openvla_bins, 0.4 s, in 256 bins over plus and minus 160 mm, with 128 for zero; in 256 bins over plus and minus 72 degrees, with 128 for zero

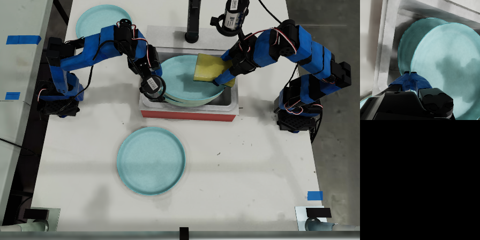R 93 -118 544, -61 15 77, 20 -92 34, 43. L -49 -115 605, 33 31 89, 93 -28 -25, 2. Camera 669, 1 -34 -94

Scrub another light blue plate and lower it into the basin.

160 127 119 129 127 132 92 128 140 140 116 109 100 0
